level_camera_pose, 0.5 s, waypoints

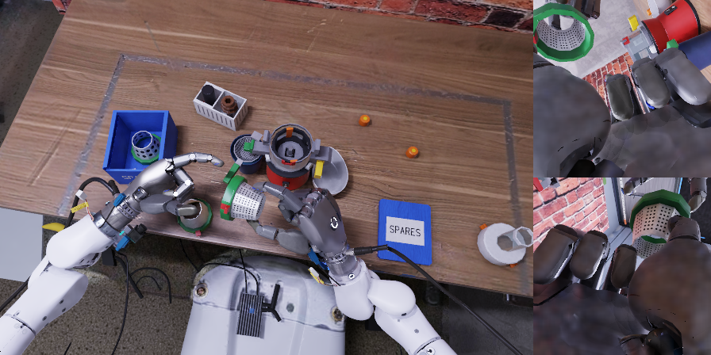R -17 606 185, -93 7 37, -23 68 -70, 49, tips -55 -135 233, -55 -196 234, -20 -138 138, 3 -141 131, 16 -149 122. L -107 621 213, 93 -8 -35, 36 28 89, 92, tips -83 120 213, -86 227 212, -36 150 119, -14 155 117, 2 161 108. Camera 810, 0 93 36, 100 0 0
R496651296407507537477568430049t500500500i500500500m500500500r500500500l500500500 L473655303593492465536528589092t500500500i500500500m500500500r500500500l500500500

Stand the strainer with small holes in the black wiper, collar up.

R497651297407504538475568431002 L477655301593481468537529588095t500501500i500499500
